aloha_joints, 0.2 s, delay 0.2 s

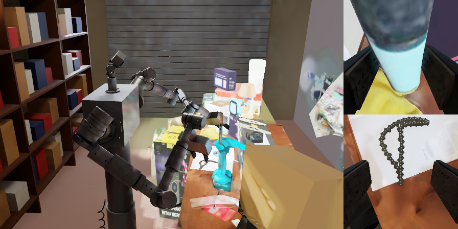R joints 146 -98 -109 -97 42 100 2, 447 32 73, 23 45 -87, 90 -44 1, 61. L joints 56 58 -41 -117 -7 103 -128, 582 458 70, 64 44 -63, 73 -60 32, 43. Torso joints 397. Base. Head 12 42. Camera 474 -1288 781, -12 93 -34, 99 13 0
[0.978, 1.015, -0.723, -2.048, -0.129, 1.795, -2.227, 0.54, 2.552, -1.711, -1.900, -1.699, 0.733, 1.744, 0.034, 0.78, 0.397, 0.000, 0.000, 0.000, 0.210, 0.734]

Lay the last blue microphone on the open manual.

[0.901, 1.059, -0.873, -2.049, -0.417, 1.858, -2.341, 0.00, 2.552, -1.711, -1.900, -1.699, 0.733, 1.744, 0.034, 0.76, 0.397, 0.000, 0.000, 0.000, 0.209, 0.733]
